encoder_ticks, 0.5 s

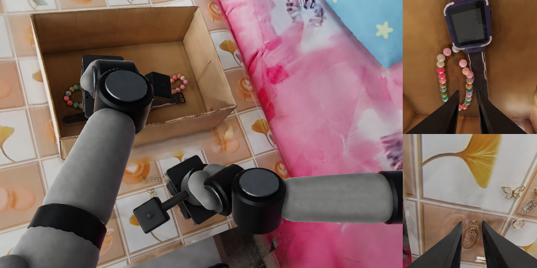R joints -49 26 -82 -97 -12 52 -54, 371 -39 12, -2 0 -100, 98 21 -2, 24. L joints -41 8 -46 -61 -45 24 -67, 583 65 44, 17 0 -98, -97 17 -17, 22. Camera 310 166 629, 25 -41 -88, -32 -89 32
1493,2344,1110,941,1916,2640,1437,24,1584,2143,1521,1356,1536,2325,1286,22

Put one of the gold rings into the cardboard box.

1496,2341,1109,944,1913,2641,1443,13,1584,2143,1522,1356,1536,2325,1286,23
